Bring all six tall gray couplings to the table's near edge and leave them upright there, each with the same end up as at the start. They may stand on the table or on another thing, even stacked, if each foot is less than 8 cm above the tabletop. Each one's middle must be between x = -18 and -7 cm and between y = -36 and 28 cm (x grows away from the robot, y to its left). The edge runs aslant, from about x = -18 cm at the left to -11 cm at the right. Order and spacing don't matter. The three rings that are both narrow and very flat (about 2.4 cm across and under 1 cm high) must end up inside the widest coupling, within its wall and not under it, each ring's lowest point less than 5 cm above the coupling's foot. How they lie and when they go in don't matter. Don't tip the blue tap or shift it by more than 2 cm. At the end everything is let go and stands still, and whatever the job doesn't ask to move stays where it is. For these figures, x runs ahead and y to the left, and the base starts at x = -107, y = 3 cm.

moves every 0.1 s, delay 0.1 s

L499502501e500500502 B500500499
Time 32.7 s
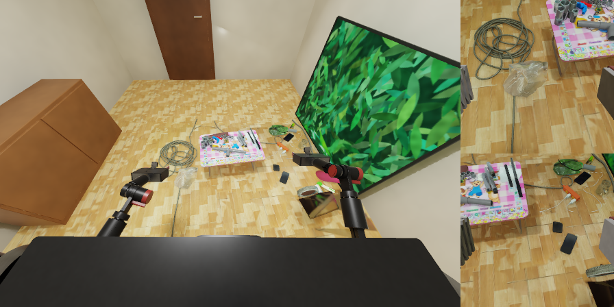C552 R605668380503564577600498498071e606634252 L405682366500565576600501499071e400636239 E500552

R500504497 L495508504497500501500e497500508
R500504497 L492513510495500501500e495499518
R500503499 L488515515494499501500e493497525
R500503499 L484518519493499502500e491495532
R500503498 L479518523492499502500e490492538
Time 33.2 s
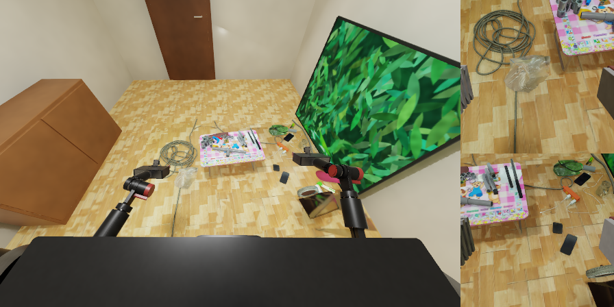C552 R605668380503564577600498498071e606634252 L402688372499571570600503499071e398634250 E500552

R500502499 L473516525491497502500e489488544
L467512526490496502500e488484548
L462508525489495502500e488479550
L459502523489493501500e487474550
L456496520489492500500e487470549
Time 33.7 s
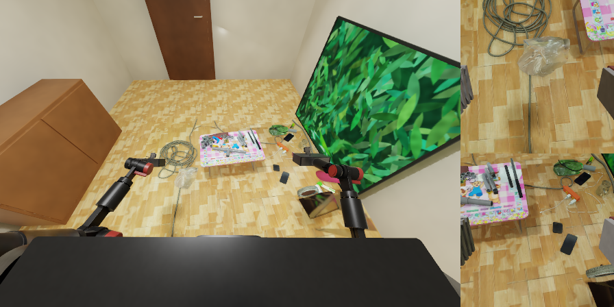C552 R605668380503564577600498498071e606634252 L385695386491583555600507505071e393625274 E500552

L455491516489491499500e487466546
L457486512490491498500e487463542
L460482507491491497500e488462537
L464479503492490496500e488461532
L470479500493490495500e489462527
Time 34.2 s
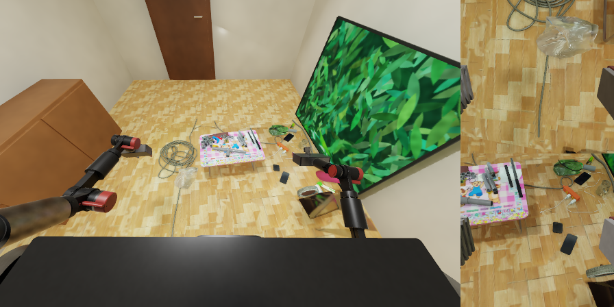C552 R605668380503564577600498498071e606634252 L364688392487592536598506520071e387607295 E500552

L475480496493491494500e490464523
L480479496495492495500e491468518
L485483495496493496500e493475512
L490489495497495496500e495480509
L494493497498497497500e496488505
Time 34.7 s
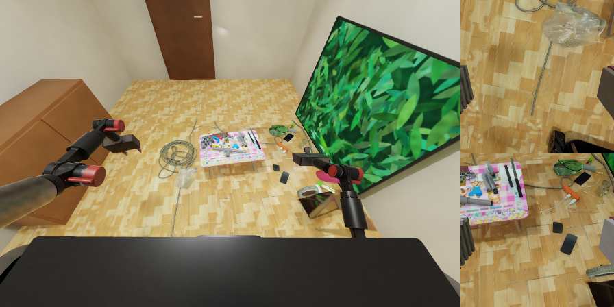C552 R605668380503564577600498498071e606634252 L354678390490596526595501532071e383592304 E500552

L498498498e498495502
L499501497
L499501498
L499502497
L499502497
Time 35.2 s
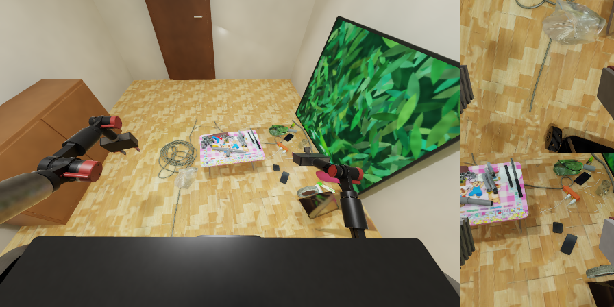C552 R605668380503564577600498498071e606634252 L354677390491596525595501532071e383589306 E500552

L498503497
L499501499
Le500504498
Le500505498
R500506500 L500507499e501499501
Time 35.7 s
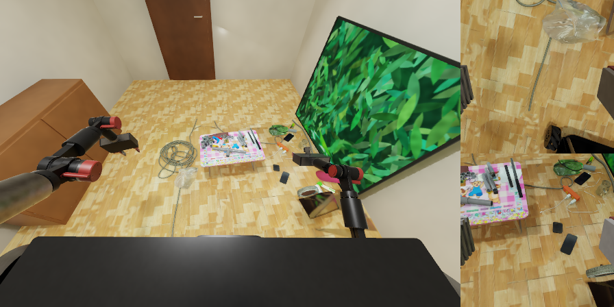C552 R605668380503564577600498498071e606634252 L354678389492597525594500533071e383588306 E500552

R500512500 L500513500e504489507
R500513499 L500513501
R500512500 L499512500
R499513500 L500513502
R500515500 L499516501
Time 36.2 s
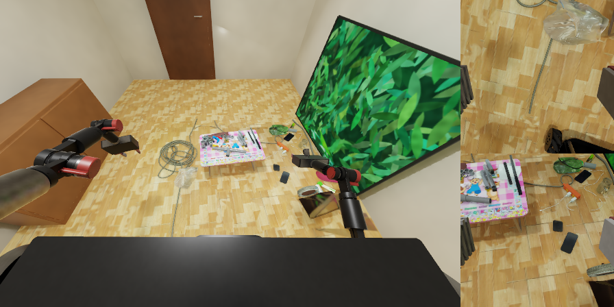C552 R605674379503564576600498498071e606635251 L353683390491596525594500533071e383586308 E500552

R500515500 L500516500
R500514500 L500515500
R500513500 L500514500
R500515500e500514500 L500516500
R500514500 L500515500
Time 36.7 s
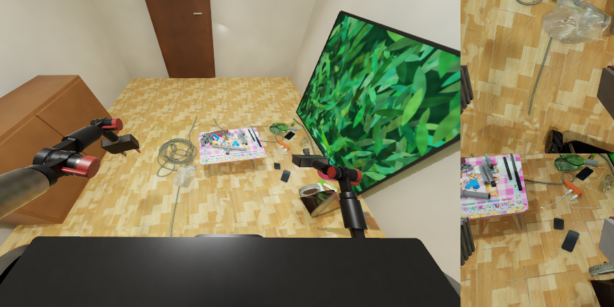C552 R600671382502564576600498498071e602634254 L350681392491596525594500533071e379584310 E500552

R500515500 L500515500
R500515500 L500515500
R500514500 L500516500
R500514500 L499516500
R500514500 L499515500
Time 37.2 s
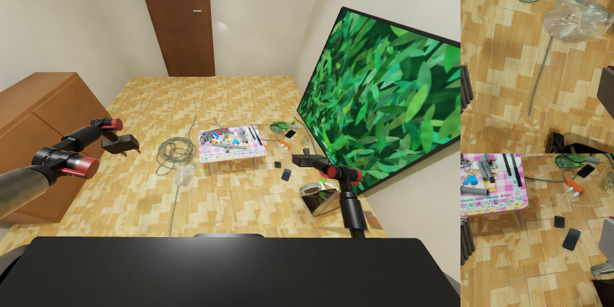C552 R605672376503564576600498498071e607635249 L355682387491597525595500532071e384585306 E500552

R500514500 L500514500
R500514500 L500515500
R500513500 L500515500e499520498
R500515500 L500516500e499521497
R500515500 L499516499
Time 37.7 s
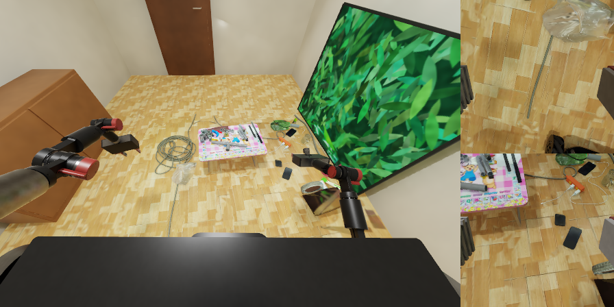C551 R602668383502564576600498500071e605632256 L352679390491596525594500534071e381582309 E500552

R500514500 L500515499
R500515500 L500516500
R500513500 L500514501e501514500
R500515500 L500515501e501517500
R501515500e500514500 L500515500
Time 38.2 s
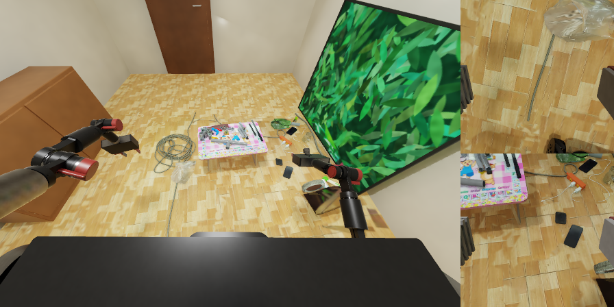C552 R599669383501564576600498500071e603633255 L348680388491596525594500535071e379583307 E500552

R500513500 L500515500
R500515500 L500516501
R500515500 L500516500
R500515500 L500516500
R500514500 L500515500
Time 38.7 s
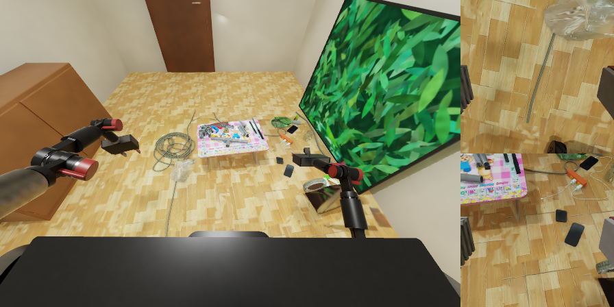C553 R604671376504564576600498497071e604636248 L353684389492597525595500532071e381586307 E500552

R500514500 L500515500
R500513500 L500514500e499518498
R500515500 L500515500
R500515500 L499516499
R500514500 L500515500
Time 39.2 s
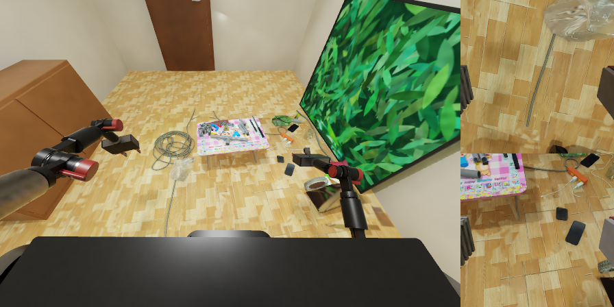C552 R601666380502564577600498498071e603631253 L351679390491596525594500533071e379582308 E500552

R500515500 L500516501
R500514500 L500516500
R500515500 L500515500
R500513500 L500513500e499518498
R500514500 L500516500e499520497
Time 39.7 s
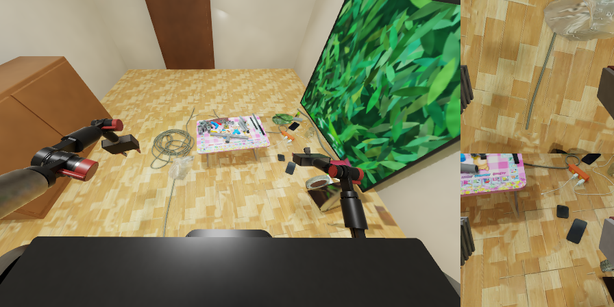C552 R608671381502565576600498499071e610636254 L358683390492597525594500533071e386586309 E500552

R501514500 L499516500
R500515500 L500516500
R500515500 L500515500
R500513500 L500514500e499518499
R500515500 L500516500
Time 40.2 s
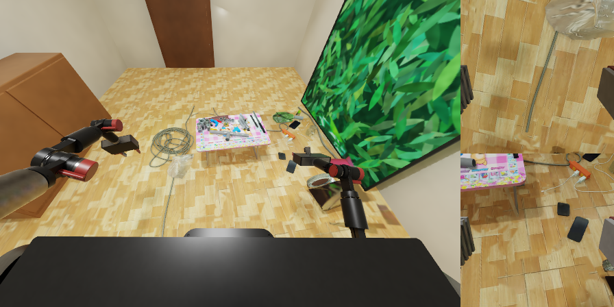C552 R603670380502565576600498499071e606635253 L352683388491597525594500534071e381586307 E500552

R500515500 L500516500
R500514500 L500515500
R500514500 L500515500
R500514500 L500514500e498517499
R501516500 L499516500
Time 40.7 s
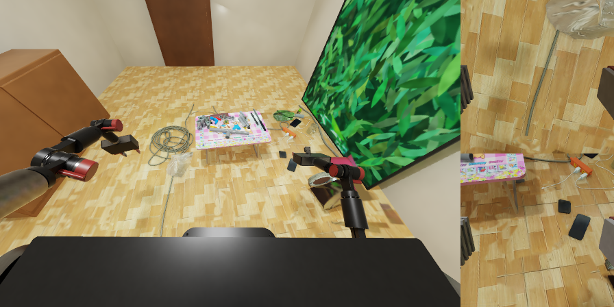C553 R604668380502565576600498500071e607634253 L353682387491596525594500534071e382585305 E500552

R500514500 L500516500
R500514500 L500516500
R500514500 L500515500
R500515500 L500515500
R500513500 L500514501e499517499
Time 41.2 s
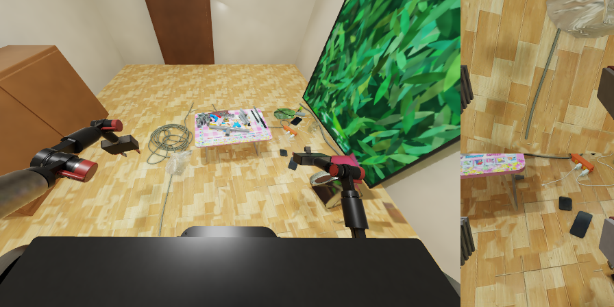C553 R600669376502564577600498499071e602636249 L349684384491596525594500534071e378587303 E500552

R500515500 L500516500
R500515500 L500516499
R500513500 L500514500
R500515500 L500516501
R500515500 L500516500
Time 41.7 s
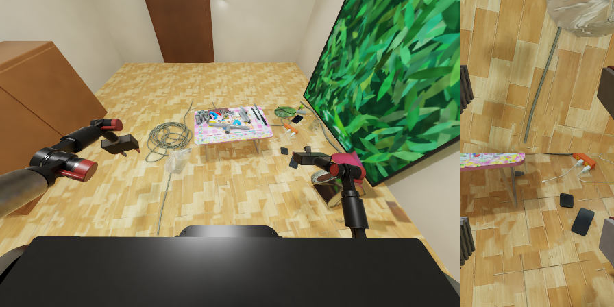C553 R604669380503564576600498498071e605636253 L353684390491596525594500533071e381587309 E500552

R500515500 L500515500
R500513500 L500514500e498519498
R500514500 L500515500e500514498
R501509500 L500510500
R500507500 L500507501
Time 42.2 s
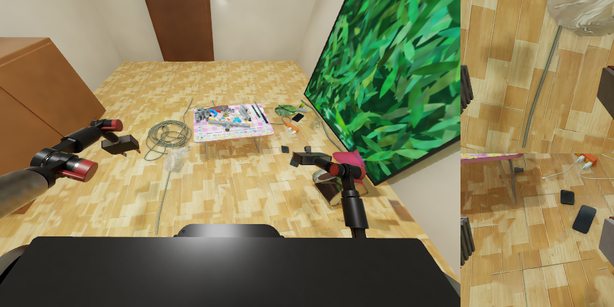C553 R603670375503564576600498498071e604637248 L352685385491597524594500533071e380588305 E500552

R500510500e500505499 L500510501
R500509500 L500510500
R500510500e499506499 L501511500
R500508500 L500508500
R500509500 L500508500
